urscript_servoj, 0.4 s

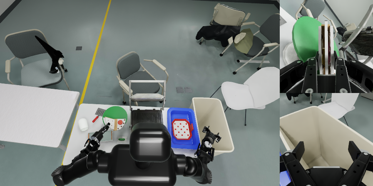R joints -2 -16 105 62 40 -6 11, 374 -610 151, 72 -54 -44, -60 -80 -1, 87. L joints 21 42 -68 -102 -97 -5 12, 332 297 194, 87 -35 -34, 5 -63 78, 29. Camera -135 25 1423, 55 2 -84, 7 -100 2
servoj([-0.0412, -0.2768, 1.8258, 1.0794, 0.6900, -0.1077, 0.2007]) # right
rq_move(2) # right
servoj([0.3670, 0.7384, -1.1832, -1.7796, -1.6907, -0.0845, 0.2048]) # left
rq_move(169) # left

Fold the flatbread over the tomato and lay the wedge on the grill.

rq_move(0) # right
servoj([0.2680, 0.9014, -1.1809, -1.7738, -1.5793, 0.0416, 0.2001]) # left
rq_move(255) # left
